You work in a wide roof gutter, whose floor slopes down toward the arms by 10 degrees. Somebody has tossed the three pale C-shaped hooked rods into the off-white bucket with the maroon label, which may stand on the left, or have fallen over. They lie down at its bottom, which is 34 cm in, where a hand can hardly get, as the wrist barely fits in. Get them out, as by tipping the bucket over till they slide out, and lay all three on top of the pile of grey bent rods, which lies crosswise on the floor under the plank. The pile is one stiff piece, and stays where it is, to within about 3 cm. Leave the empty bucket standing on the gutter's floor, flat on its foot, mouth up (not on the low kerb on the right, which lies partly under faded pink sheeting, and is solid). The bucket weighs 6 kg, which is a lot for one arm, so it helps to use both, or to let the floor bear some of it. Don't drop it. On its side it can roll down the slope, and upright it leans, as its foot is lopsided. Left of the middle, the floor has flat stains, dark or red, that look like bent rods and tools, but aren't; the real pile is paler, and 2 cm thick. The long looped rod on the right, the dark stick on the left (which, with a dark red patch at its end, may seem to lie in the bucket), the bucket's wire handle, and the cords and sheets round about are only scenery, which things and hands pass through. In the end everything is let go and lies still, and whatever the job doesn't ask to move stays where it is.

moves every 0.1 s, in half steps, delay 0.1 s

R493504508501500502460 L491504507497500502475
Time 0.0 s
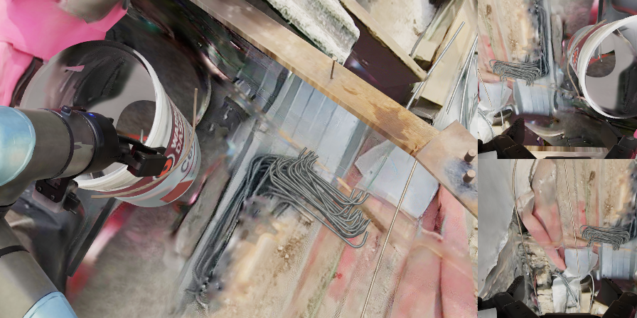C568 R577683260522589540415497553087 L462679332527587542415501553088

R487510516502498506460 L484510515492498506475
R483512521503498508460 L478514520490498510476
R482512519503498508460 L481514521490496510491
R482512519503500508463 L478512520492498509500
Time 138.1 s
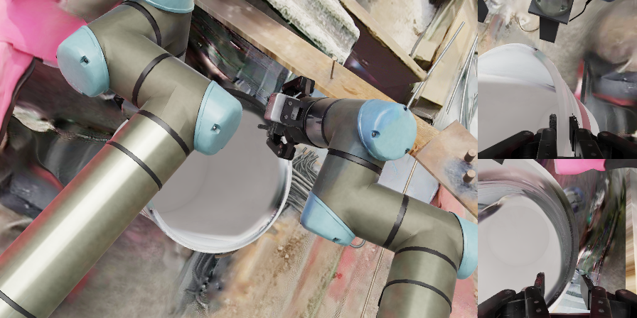C568 R512713360457577547527462588044 L461711347481596478406488531016

R475488517
R477490516497496500500
R478490515497496500500
R480490513
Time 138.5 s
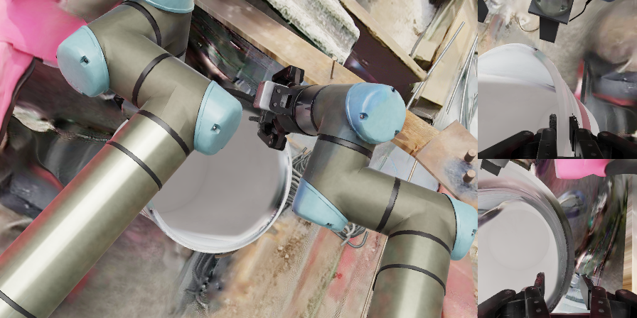C568 R507711363457579544525463590044 L461711347481596478406488531016

R483492514497496500500
R485494510
R487502510
R489508509
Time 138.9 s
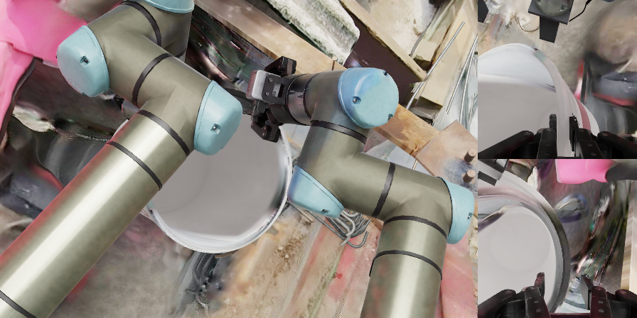C568 R504709365456579543523464590044 L461711347481596478406488531016

R492512509499500498500
R493512508
R492512506
R492510506
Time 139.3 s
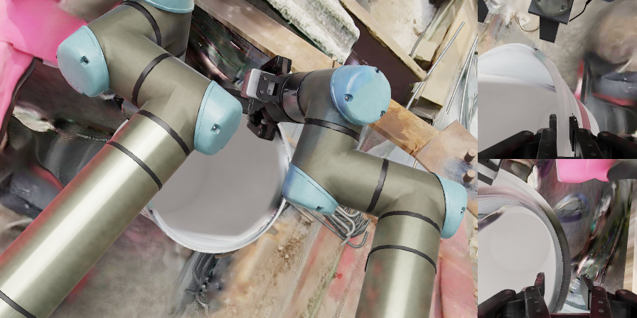C568 R503711367457580542523464591044 L461711347481596478406488531016

R492510506
R494510505
R494508505
R495508504
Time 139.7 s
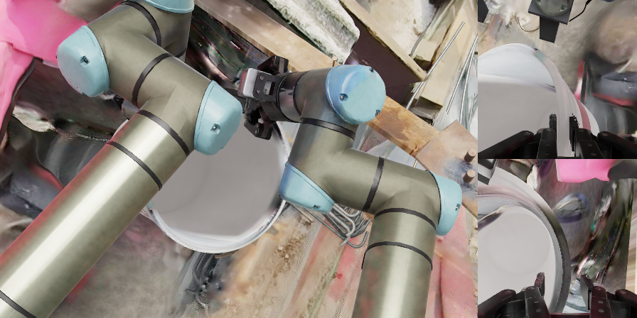C568 R502712367457580542523464591044 L461711347481596478406488531016

R495508504
R497508502
R495508504
R495508504498498501500
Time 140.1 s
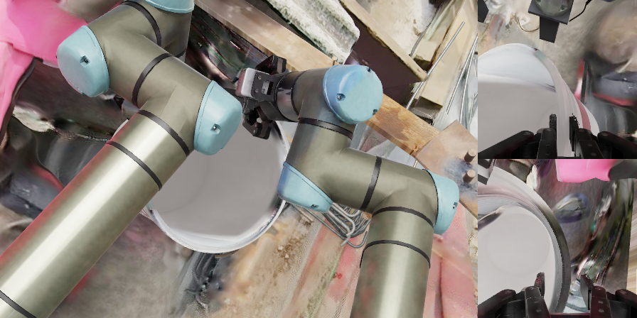C568 R501713368457579542523464591044 L461711347481596478406488531016

R495508504
R497506502
R498506504
R495506504
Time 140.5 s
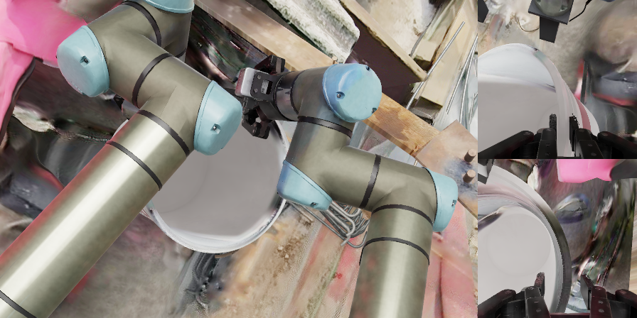C568 R501713368456580542522465591044 L461711347481596478406488531016

R495506504
R495506504
R498506504
R497506502
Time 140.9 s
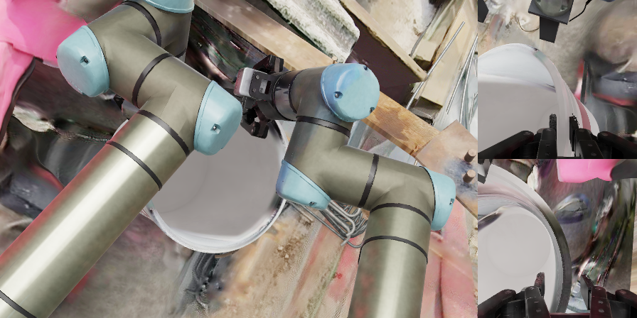C568 R500714369456579542522465591044 L461711347481596478406488531016

R498504501
hold
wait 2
R498504501499500498483
R498504504499500498483
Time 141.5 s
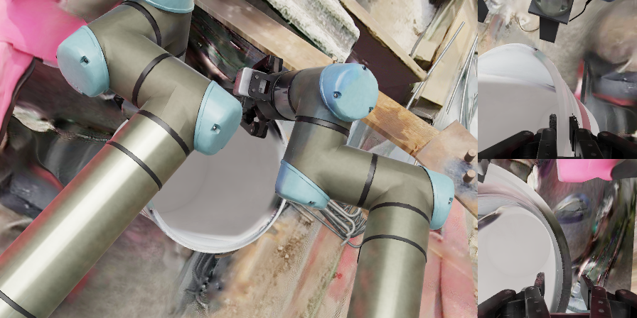C568 R500715369456580541522465591044 L461711347481596478406488531016

R498504504500500500483
R498504504
R497504502
R498504504
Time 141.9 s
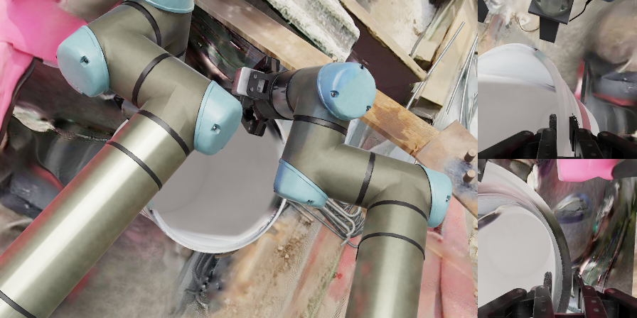C568 R500715370456580541522465591027 L461711347481596478406488531016

R497504502
R498504504
R498502504
R498504504
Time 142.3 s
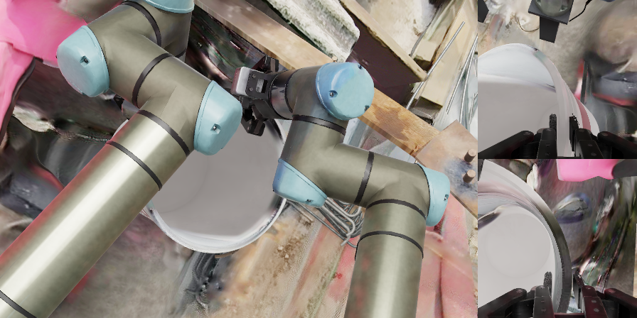C568 R499716370456580541522465591027 L461711347481596478406488531016

R498502504
R498502504
R498502504
R498504504
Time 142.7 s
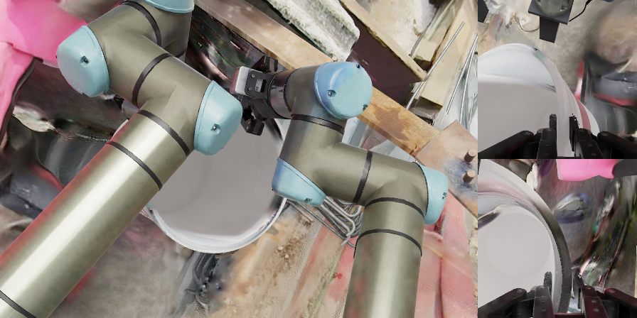C568 R499717371456580541522465591027 L461711347481596478406488531016

R498504504
R498502504
R498502504
R498502504
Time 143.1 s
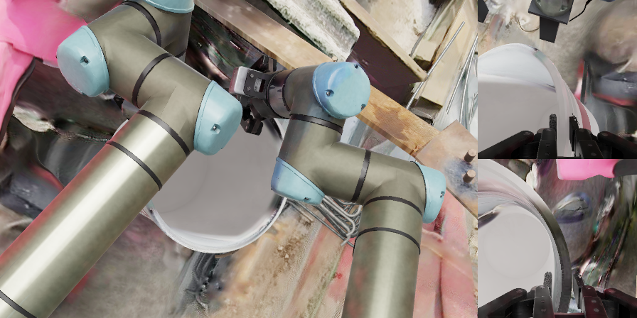C568 R498717371456580541522465591027 L461711347481596478406488531016

R497504502
R497504502
R498504501
R498506501
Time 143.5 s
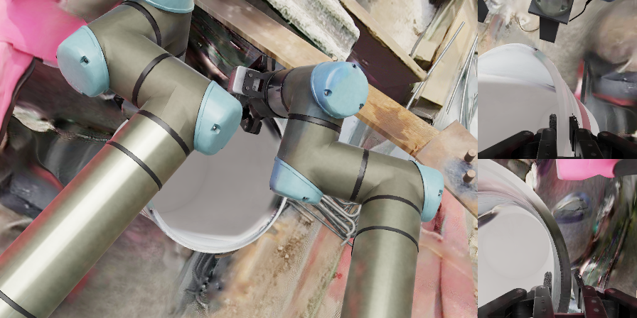C568 R498718372456580541522465591027 L461711347481596478406488531016

R498506501
R497506502
R497504502
R497504502
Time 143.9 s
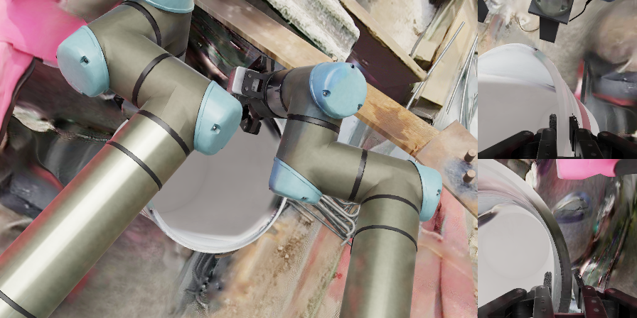C568 R497719372456580541522465591027 L461711347481596478406488531016

R498504504
R498504504
R498504504
R498504501
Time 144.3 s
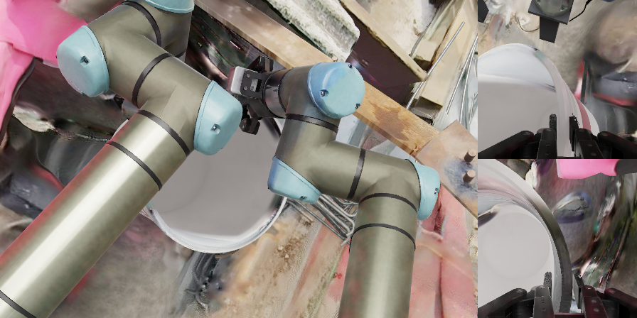C568 R497720372456580541522465591027 L461711347481596478406488531016

R498504501
R498504501
R497504502
R498504504
